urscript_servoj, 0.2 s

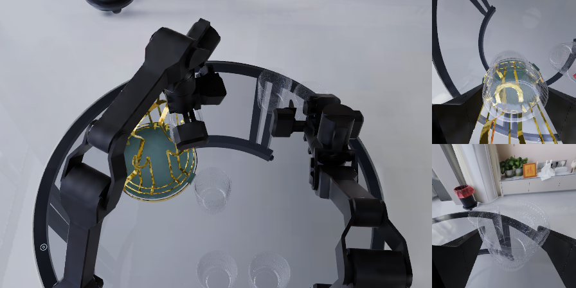R joints -1 92 38 31 -7 3, 444 -215 121, 92 11 -38, 7 -99 -10, 72. L joints -26 122 120 -85 -2 46, 378 53 148, 7 2 -100, -95 -30 -7, 68. Camera -107 -36 952, 47 2 -88, 4 -100 0
servoj([-0.0181, 1.6015, 0.6705, 0.5381, -0.1183, 0.0596]) # right
rq_move(41) # right
servoj([-0.4613, 2.1218, 2.0926, -1.4861, -0.0429, 0.8066]) # left
rq_move(53) # left

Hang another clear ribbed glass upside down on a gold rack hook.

servoj([0.0360, 1.3952, 0.5899, 0.4315, -0.1386, 0.2111]) # right
rq_move(96) # right
servoj([-0.4624, 2.1186, 2.0849, -1.4803, -0.0458, 0.8057]) # left
rq_move(13) # left
